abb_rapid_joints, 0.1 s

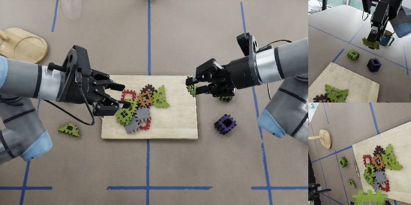R joints 45 -66 87 -13 132 109, 465 -134 215, 2 79 -61, -25 -59 -77, 47. L joints -37 -118 -89 -165 -121 -30, 435 58 216, 7 -80 -59, -92 -29 28, 61. Camera 195 -17 815, 35 -1 -94, -1 -100 1
T_ROB_R: MoveAbsJ [44.6,-66.4,86.9,-13.2,131.7,109.1], vmax, fine, tool0;
T_ROB_R: g_MoveTo 47.0;
T_ROB_L: MoveAbsJ [-36.9,-117.9,-89.3,-165.0,-120.8,-29.5], vmax, fine, tool0;
T_ROB_L: g_MoveTo 61.3;

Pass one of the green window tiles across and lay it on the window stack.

T_ROB_R: MoveAbsJ [45.0,-69.6,98.6,-50.6,128.3,81.6], vmax, fine, tool0;
T_ROB_R: g_MoveTo 34.2;
T_ROB_L: MoveAbsJ [-33.5,-118.8,-100.3,-127.5,-116.8,-18.0], vmax, fine, tool0;
T_ROB_L: g_MoveTo 61.1;
